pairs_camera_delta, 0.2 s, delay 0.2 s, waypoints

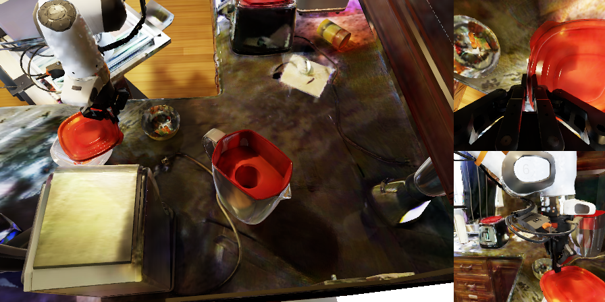R -320 -93 867, -3 46 89, -81 50 -29, 9. Camera 869, 2 -46 -89

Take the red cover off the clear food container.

position x=-47 y=-27 z=-5 rotation rx=-0.3 ry=+3.1 rz=+5.0 grip=-9
